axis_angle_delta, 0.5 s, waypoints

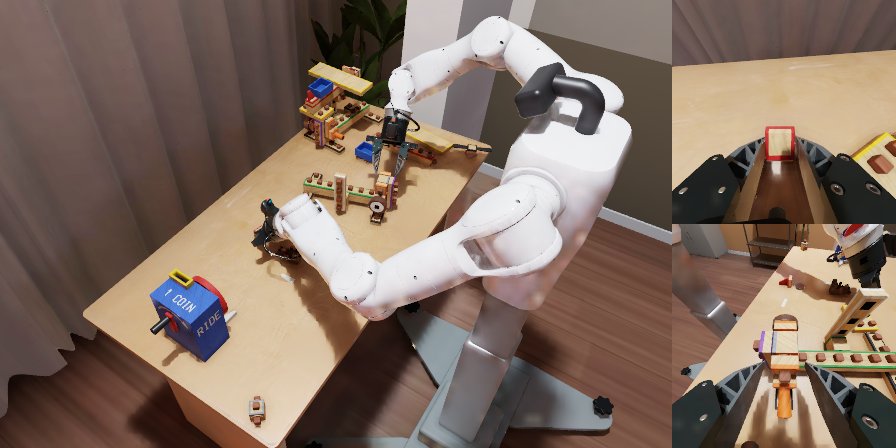R 434 -199 105, -20 66 -73, 95 30 1, 49. L 634 130 17, 69 -10 -71, -14 -99 0, 31. Camera -79 816 1036, 39 -58 -71, -83 -56 0

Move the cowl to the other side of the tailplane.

right position: 0.0 -0.1 0.0; rotation: 0.46 0.34 0.82 0.4; gripper: 5.0
left position: -6.1 -3.4 5.1; rotation: -0.16 -0.96 0.23 0.9; gripper: 0.0
